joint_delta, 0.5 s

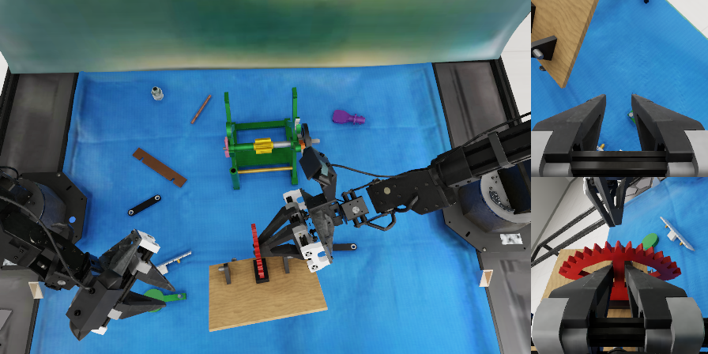R joints 7 7 45 -17 -42 50, -96 4 168, -30 93 -21, 79 11 -61, 9. L joints -33 -22 57 44 10 -33, -165 168 137, -29 -68 -67, -80 56 -22, 23. Camera -207 3 771, 36 -1 -93, -3 -100 0

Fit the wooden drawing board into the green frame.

R447476494414443773491 L572452531491384748499
